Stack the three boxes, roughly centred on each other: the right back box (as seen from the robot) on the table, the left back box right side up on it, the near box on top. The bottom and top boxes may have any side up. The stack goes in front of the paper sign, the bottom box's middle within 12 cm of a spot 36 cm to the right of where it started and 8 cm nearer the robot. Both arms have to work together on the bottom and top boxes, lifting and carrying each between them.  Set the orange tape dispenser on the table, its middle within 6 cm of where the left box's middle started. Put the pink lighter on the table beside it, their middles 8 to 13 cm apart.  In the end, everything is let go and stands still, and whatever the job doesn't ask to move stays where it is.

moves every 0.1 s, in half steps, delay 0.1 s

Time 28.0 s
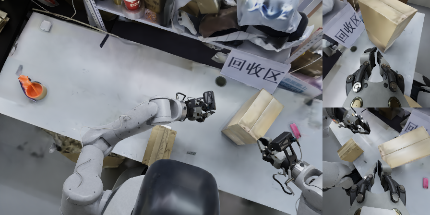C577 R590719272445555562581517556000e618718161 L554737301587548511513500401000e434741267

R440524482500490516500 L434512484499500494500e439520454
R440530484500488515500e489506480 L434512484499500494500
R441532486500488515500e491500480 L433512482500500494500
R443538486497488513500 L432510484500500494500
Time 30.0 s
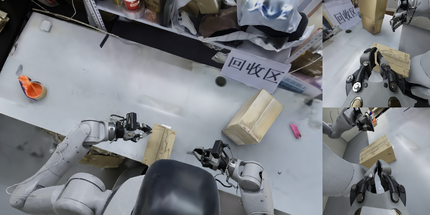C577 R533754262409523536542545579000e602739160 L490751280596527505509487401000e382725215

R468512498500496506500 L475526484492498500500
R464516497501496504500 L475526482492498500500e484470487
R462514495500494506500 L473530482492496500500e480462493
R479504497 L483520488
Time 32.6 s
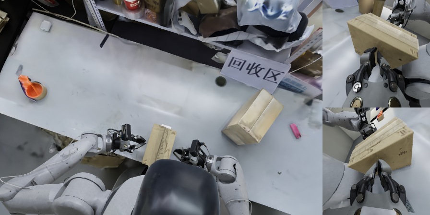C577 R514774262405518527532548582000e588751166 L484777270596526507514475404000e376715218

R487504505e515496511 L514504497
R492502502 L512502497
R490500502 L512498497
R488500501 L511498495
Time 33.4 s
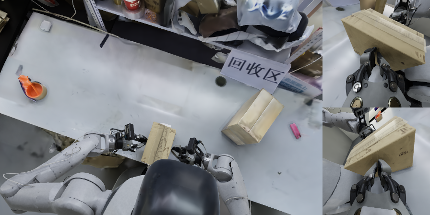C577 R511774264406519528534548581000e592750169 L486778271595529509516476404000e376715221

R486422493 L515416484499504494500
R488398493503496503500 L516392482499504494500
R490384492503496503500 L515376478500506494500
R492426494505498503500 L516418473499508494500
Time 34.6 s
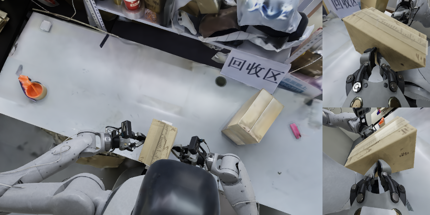C577 R511754264406519528534547581000e598747171 L485759272595529510518477404000e371701222

R491492496 L515480480499506494500
R491492496 L515480480499506494500
R491492496 L515480480499506494500
R491492496 L515480480498506492500
R503476505 L530464488498508492500
R518462514 L543450499499508494500
R535446526 L560432510500510494500
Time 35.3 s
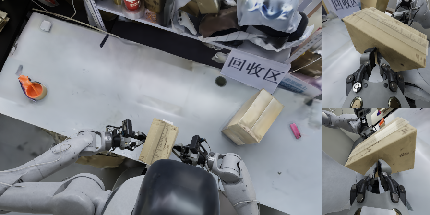C577 R512752265406518528533548581000e599746172 L487757273595529510517476405000e371700225

R548438533502502501500 L572420515500510494500
R559430539 L581410517500512494500
R563428536502504500500 L583406512500514494500
R565426537502506500500 L586400513502512493500
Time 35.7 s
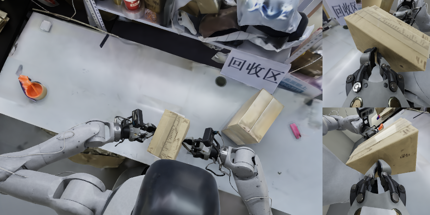C577 R523739272406517529534548581000e606742177 L499746281595530508516474405000e374702239

R566426533 L588396515504512491500
R567428528502504500500 L589396510503514489500
R569428528502506500500e521476519 L591398510503512489500
R570432524502506500500e519478518 L592402506501512489500
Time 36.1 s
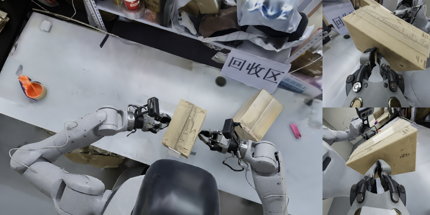C577 R538724278407517533537548580000e613735182 L514731289595531504513475404000e385719249

R569430522502506500500 L591404502501514489500
R567438518500506500500 L586412499502516491500
R562444517500506500500 L583418495500516494500
R555454513500506500500 L577430493500514494500
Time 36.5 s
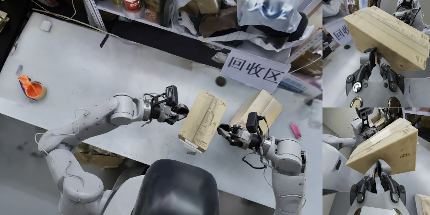C577 R553710283409517537540548578000e617729185 L530716295596529500508475404000e402727265

R550460510502506500500 L569438489502514491500e582504547
R548464509500506500500 L566444485500514494500
R548464509e520464499 L566446485499514496500
R548466509500504500500e520460497 L566448485501514496500
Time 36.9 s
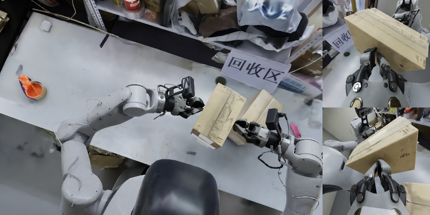C577 R565701285410517541544548576000e620724187 L542707298596528496504475403000e418726275

R549472508500506498500 L568454485501514496500
R551474508500506498500 L571458486501514496500
R551472508500506500500 L571458486501514496500
R551472508500506500500e513466495 L571462486499514496500
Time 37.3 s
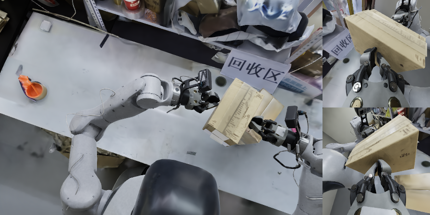C577 R577695287412518545548548574000e623718187 L554700301596528492499475403000e431722282

R553476507500506500500e515462492 L573464486501516498500
R556482509500508500500 L573472486501516498500
R556484509500508500500 L573474486500514498500e580476507
R556490509500508502500 L575482487500514498500e581476502
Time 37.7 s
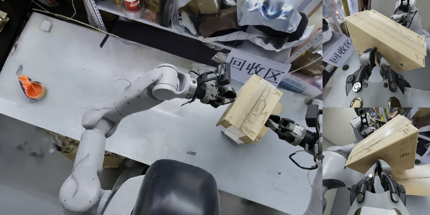C577 R589690288415518550552548571000e625712186 L567695303595527486493475403000e445716286

R556492509500508502500e507478496 L576484489499514496500
R554504509500508502500e507476494 L576494491500514498500
R554512509500508500500 L574500492501514498500
R550524510500508500500 L570514491501514498500
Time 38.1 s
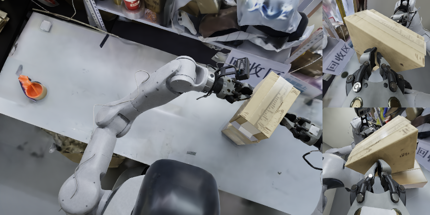C577 R602690290419518555556547568000e626709186 L580694306594527479486475404000e458711287

R546532511500506502500 L566524492500514498500
R533546510499504502500e502494493 L553536491500510500500
R523554511e501494489 L543542489500508500500
R512548505 L529534482500508498500
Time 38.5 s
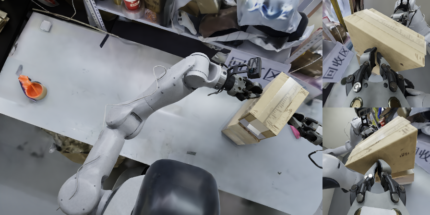C577 R611697292421517559559547565000e626708186 L591702308593527475481475405000e468707285

R503538503 L518526481
R496528501 L513516478
R494524501 L511512479
R494518501 L509506479
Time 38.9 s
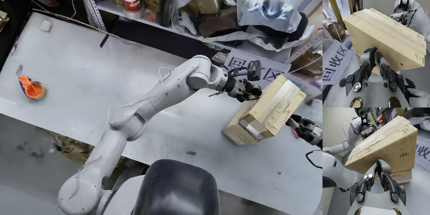C577 R613704292421518559560547565000e626708185 L592709309592528474481475405000e470708284

R494516501 L509504479
R503510495 L500498485
R512506489e503488487 L492492492
R520496482e505484486 L482486502
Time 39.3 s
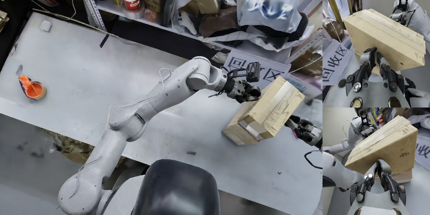C577 R613706291421517559559548565000e626709185 L592710308592527472479475406000e470708284

R530486480 L473484517
R525462483 L478462518
R520442489 L485442512
R513428493 L491426506
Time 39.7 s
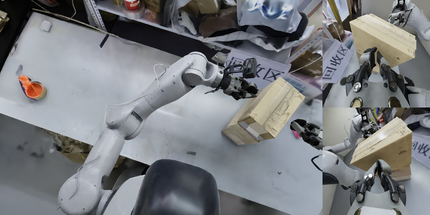C577 R617702288421518558558549565000e627706184 L588705310592527471478474406000e468707285

R506422499 L495424503
R502450500 L499452502
R500482500 L502484500
hold
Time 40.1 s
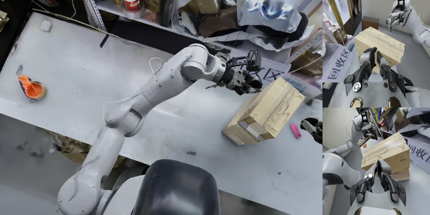C577 R619691287421517559559548565000e628704186 L587694311592526472478475406000e468701286

hold
hold
R504502499500504498500 L484506500500496502500
R508506498499506496500 L468510502501492504500
R509512496499506496500 L446516505503488503500
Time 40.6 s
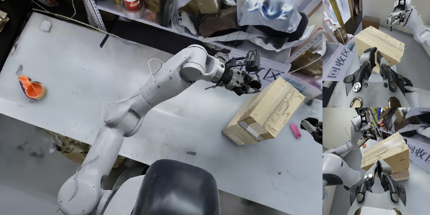C577 R619691287422518560560547564000e628703185 L585695311593527474481475405000e466703287

R508512498499506496500 L433518505503486505500
R506508499 L453512502503490503500
R506506499499502496500 L455512501503490503500
R508510498499504494500e502482483 L441516503503486503500
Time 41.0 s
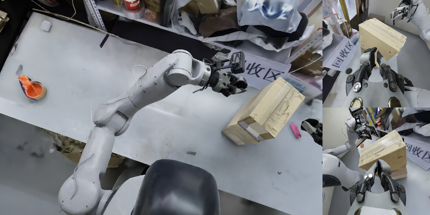C577 R620693287424521562563546562000e628702182 L575698312594531483490476403000e454710288

R508512498499506496500e502478477 L430518507503486505500
R511512495499506494540 L431518503501486506540
R511514495499506494540 L431518503501484506540e442536484
R510514498499506494540 L431520503503484505540e446534481
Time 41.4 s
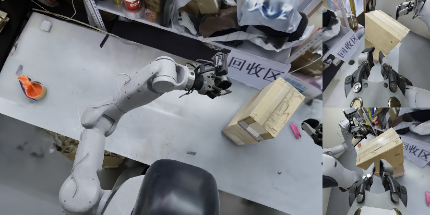C577 R622695287428523565567544559021e628699179 L561701313594535494502477403020e441716287

R512518497496506493533 L433518505503484505540
R512520497496506493520 L429520506501484506540
R512520497497506495509 L431518505501486506540
R514522497496508493500 L431520505501486506540
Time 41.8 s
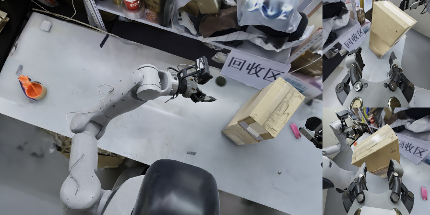C577 R625699286432528567572542556062e628697176 L547705315592539505515478403079e429721283

R514524497496508491500 L431520503501484506534
R514524497496508493500 L433520503502484508519
R514524497496506493500 L433520503502484508507
R516526496496506491500 L431520505500484506500e450512467
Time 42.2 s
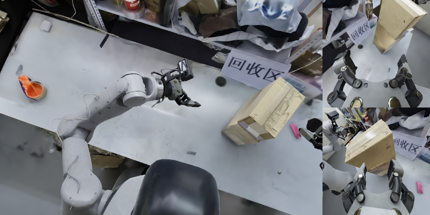C577 R628703286437533570577539551063e628695173 L533709316589543516527480406120e417723278

R514524499496506493500 L431520505500486506500e452512465
R516526498496506493500 L431520505500484506500
R516528498496508491500 L429520506500484506500
R516528498496508491500 L433520503500486506500
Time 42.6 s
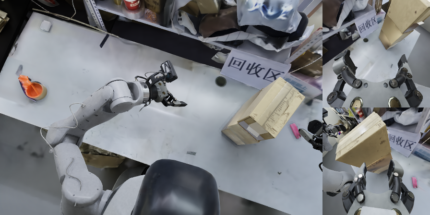C577 R631708286443539572582535546063e627693171 L519713317584547526538481410120e406724271

R516528496494506493500 L433520505500484506500
R516530498494506493500 L431520505500484506500
R516528500496506493500 L433520505500484506500
R514528499496504493500 L433522505500484506500
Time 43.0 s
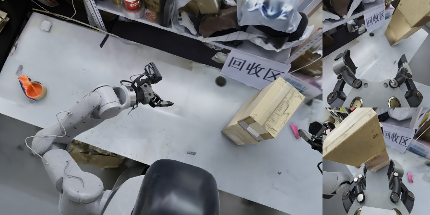C577 R635713285449544574586531541063e627692169 L505717318579551535549482415120e395722263

R514530499494504491500 L431522503498484507500e457490451
R515528500494504493500 L431522503498484507500e463492450
R515526500496504493500 L433522503498484507500
R516530500496506493500 L433522503498484507500
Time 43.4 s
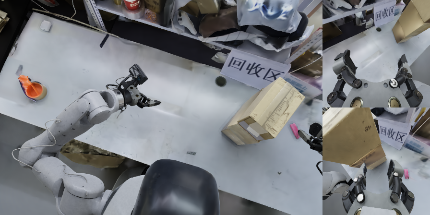C577 R638719285454550574589527537063e627692169 L491722319572555543560484421120e387719253

R515530500494504493500 L433522503498484507500
R515530500494504493500 L433522503498484507500
R515528502497504495500 L431524503498484507500
R515528500497504495500 L433524505498484507500
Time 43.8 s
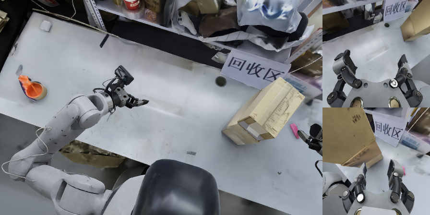C577 R642725285459555573591523533063e627692169 L476726320563559550569486429120e381718243

R515530500494504493500 L435522502497484505500
R515530502494502493500 L433522503497484505500
R513530503497502495500 L435522504497484505500
R513528503497502495500 L435522502495486505500
